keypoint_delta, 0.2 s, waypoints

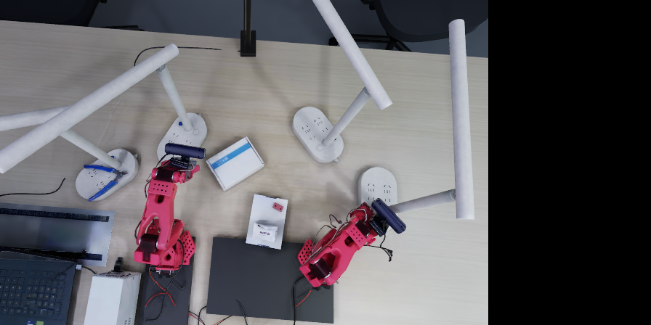R 320 835 96, 47 80 36, 62 -1 -78, 0. L -153 782 199, 4 93 37, -99 -2 15, 39. Camera 885, -1 97 26, 100 1 0

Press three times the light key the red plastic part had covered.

R501498501 L500500500496500502505500499
